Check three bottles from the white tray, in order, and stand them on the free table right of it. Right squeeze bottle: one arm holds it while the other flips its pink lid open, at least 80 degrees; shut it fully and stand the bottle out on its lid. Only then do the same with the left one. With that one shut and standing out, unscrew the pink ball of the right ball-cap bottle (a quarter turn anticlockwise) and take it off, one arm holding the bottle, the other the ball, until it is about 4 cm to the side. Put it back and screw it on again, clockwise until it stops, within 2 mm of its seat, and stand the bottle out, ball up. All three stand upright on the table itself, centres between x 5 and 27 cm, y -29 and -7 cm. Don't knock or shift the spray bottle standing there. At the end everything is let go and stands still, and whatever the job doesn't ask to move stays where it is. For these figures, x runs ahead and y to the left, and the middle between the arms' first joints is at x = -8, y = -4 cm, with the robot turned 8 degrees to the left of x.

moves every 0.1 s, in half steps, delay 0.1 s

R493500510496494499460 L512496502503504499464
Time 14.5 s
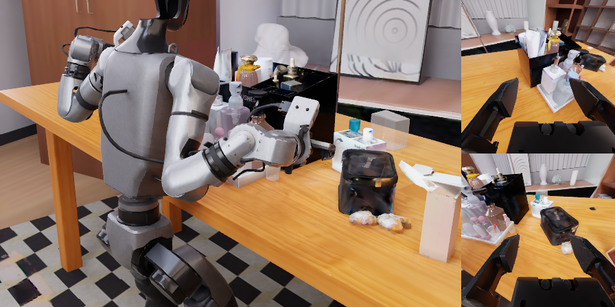C519 R541582509545526585587508452080e480589478 L451564613593527526529494404080e405582577

R488500519492488498460 L523494501504506499464
R481498528489484496470 L531492501506508500478
R478498529489484496489e493480475 L533492502506508500500
R479500527490486499500e492476472 L532494499506510500500e499492510
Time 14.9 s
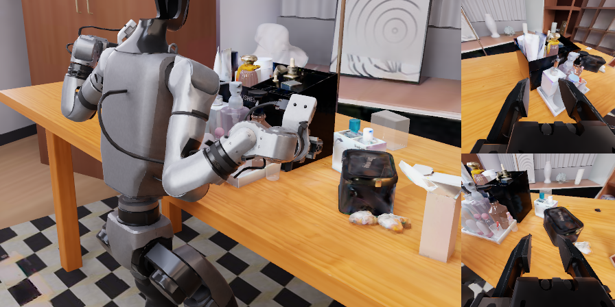C519 R539583512540529587590505456039e480588477 L454562614594525524526495404045e406582580

R480496531492482498500 L532494499506510500500e496490507
R481494534493482496500 L535490496506512500500
R480496531490482497500 L536488499507510498500
R478498531490484497500 L535490501507510498500
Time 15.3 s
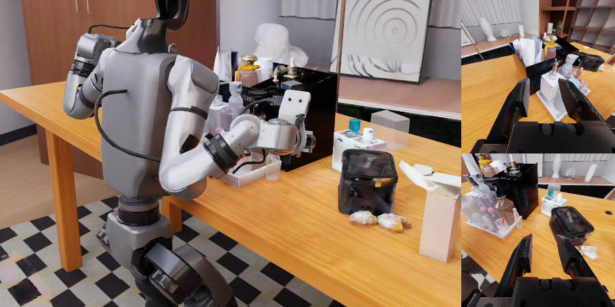C519 R536582517532534588594502465037e480585473 L460561614595524521521499402045e407581582

R480498525490486497500e504480480 L531494501504508499500
R480498525490486497500e505478478 L532492499506510500500e498488512
R478496529490482497500 L532490499506510500500e497486510
R480496531492482498500 L535488496507512498500
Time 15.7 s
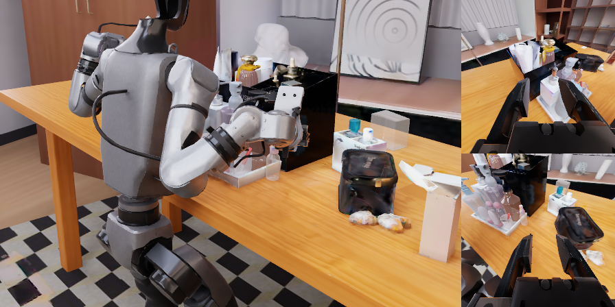C519 R532582521525540588596498473037e481582470 L465560614596523517517502401045e409581585

R478498529492484500500 L536486499508512496500
R482498526492486500500 L530490499508510496500
R481498528492484498500 L530490497509510499500
R481498528490484497500 L531490495509508499500
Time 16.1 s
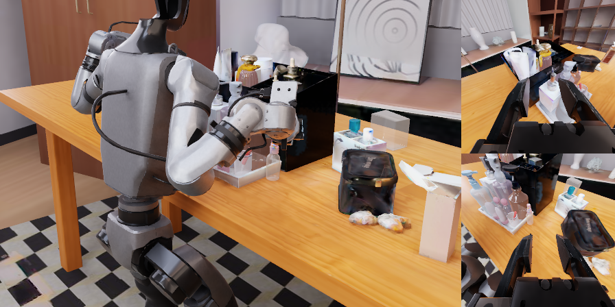C519 R529582525517545588598496482037e485580469 L471559614597521511511504401045e410580588

R478498529490484497500e528476486 L533488496509510499500
R478498529490484499500e530472484 L533488494509510499500
R482498526492486500500 L527488494509510499500
R482498526492486500500 L528490492509508499500
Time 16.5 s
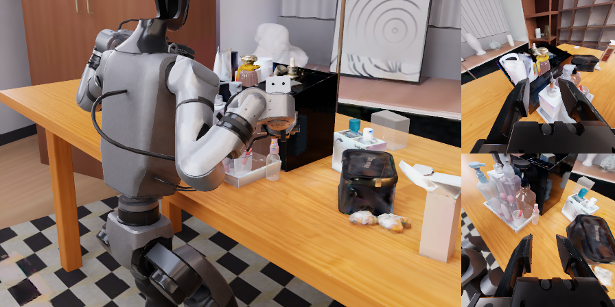C519 R526582530510550586600493493037e490577467 L476558613598520507505509401045e412579591

R482500526492486500500 L528490492509508499500
R479500527490484499500 L530488491509510497500e505488512
R479500527490484499500e539474497 L529488488509512497500e503488511
R482500524492486500500e533472496 L524488489508510496500
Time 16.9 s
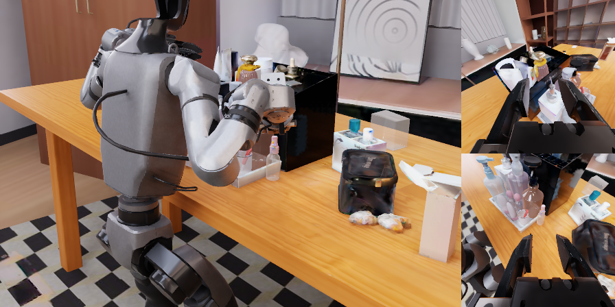C519 R523582534503555583600492502037e496574467 L481557612598519503501513401045e414578593

R478500524492486500500 L525486487508510496500
R481500528494486498500 L525486487509510497500
R476502528490484497500 L526486483509510499500
R474504530490482497500 L526486485509510499500
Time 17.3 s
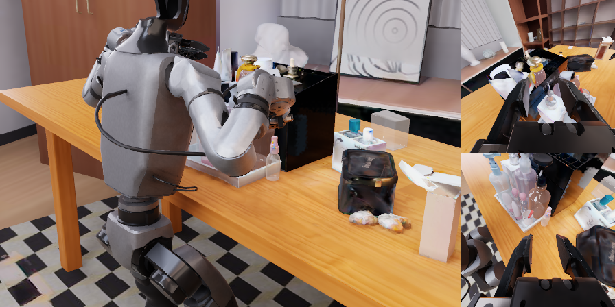C519 R520582539497560580599492510037e503570467 L485555610598518498495516401045e415577595

R478502524490484499500 L523488486509508499500
R478504523492486500500 L521488486509510497500
R480504523490486499500e538464514 L522486484509510497500
R482506526490486499500e541456517 L524486482511510497500
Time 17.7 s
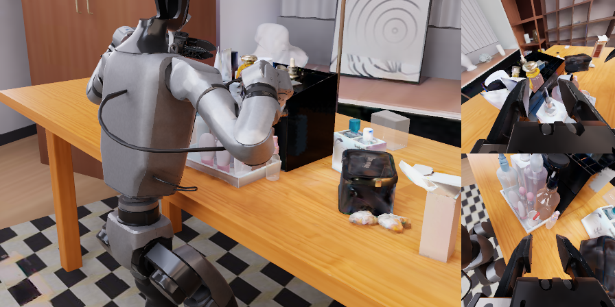C519 R516583543490565576597490521037e511565470 L489554607598518493489520403045e417576597

R481504528489484501500 L526486483509508497500
R488500526495490503500 L521488486509508497500
R487504523493490502500 L519488485509508497500
R486506525491490501500 L520486483509508497500
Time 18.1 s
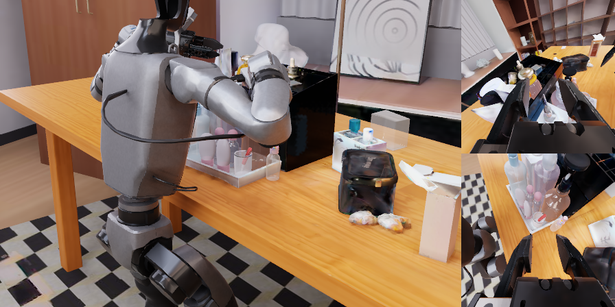C519 R513584547484570570595491531037e518558474 L493553605598517488484524404045e420575599

R485506527490486499500 L522484482509508497500
R485510527489486503500 L522486482509510497500
R489510522491490503500 L518488483509508497500
R489514522489492501500e527492542 L517486484509508497500
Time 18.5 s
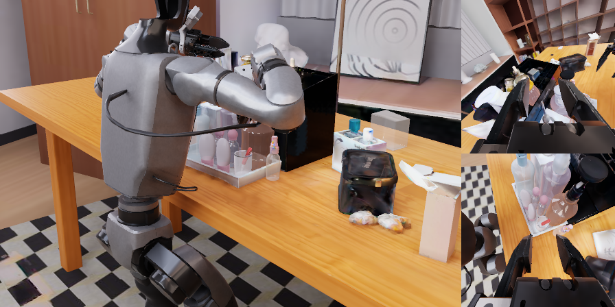C519 R509584552478573565591490541037e524554481 L497552601597517484479528406045e422573600

R488518519489492501500 L518486483509508497500
R487518523489488501500 L521484481510510495500
R488518524487488500500 L520486483510508495500
R494514525489490496500 L521486486509506497500
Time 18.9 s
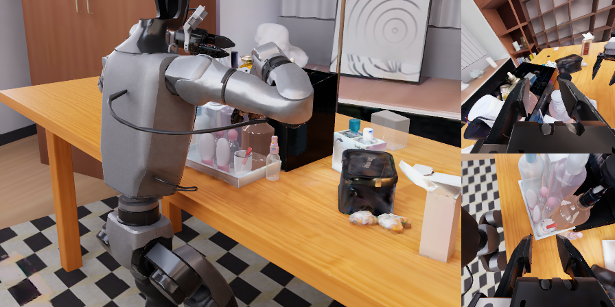C519 R505587555472577558587494549037e529554489 L500551598596517478474532409045e424572602

R496516526491492495500 L519486487509506497500
R497520522491492495500 L516486488509506497500
R499520525493492496500 L516486488509506497500
R500518525495492494500e508494536 L516484490509506497500
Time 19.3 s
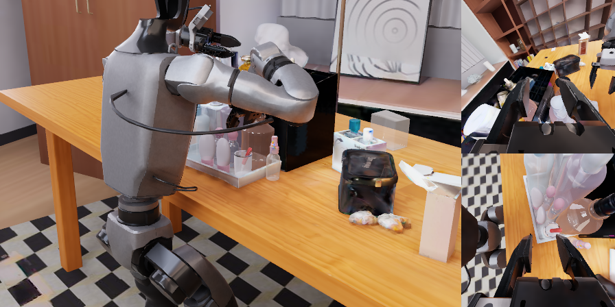C519 R503591559469581550583497556037e531556498 L503551595595518474469535412045e427571604

R498518527495492496500e506492533 L516486490508506496500
R498514527497492495500 L515486492508504496500
R499510523497494497500 L513486493506504495500
R500508521499494496500 L510486495506502495500
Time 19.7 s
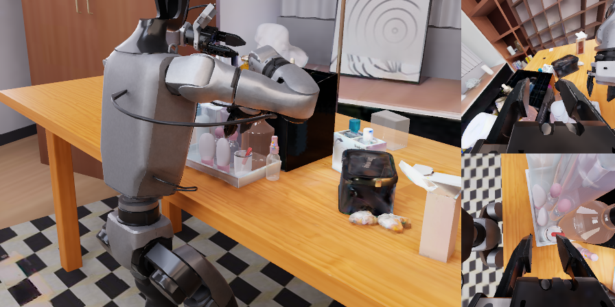C519 R501596561467583544579499561037e532557504 L506550593594519471466538414045e429569605

R501506523499494496500 L510486495506502494500
R501506523501494496500 L508484494506502494500
R504502522501496496500 L508484494506502494500
R504502522501496496500 L508484496506502494500
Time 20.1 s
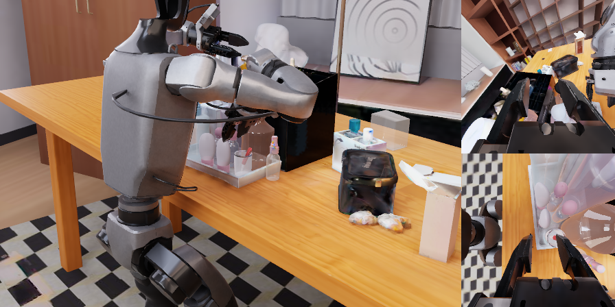C519 R500599563465585540577501564037e532558508 L508550591593519469464539415045e431568605

R502500521504496495500 L508484496506502494500
R504498520504498495500 L507484498504502495500
R502496520504498495500e502488513 L505484497504502495500
R502496520503498497500 L505484497504502495500
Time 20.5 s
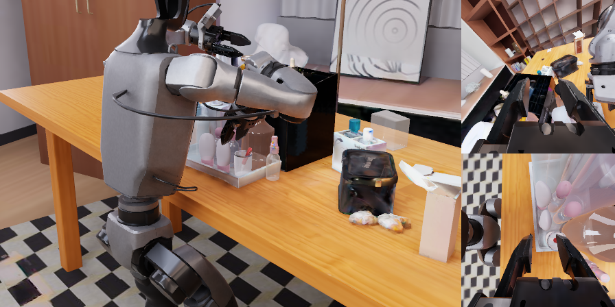C519 R499601564465586538575502566037e532558510 L509550590593519468463541417045e432568606

R501496517503496497500 L505484497504502495500
R501496517 L505484497504502493500
R502494520503496497500 L505484497504502493500
R504494520 L505484497504502493500
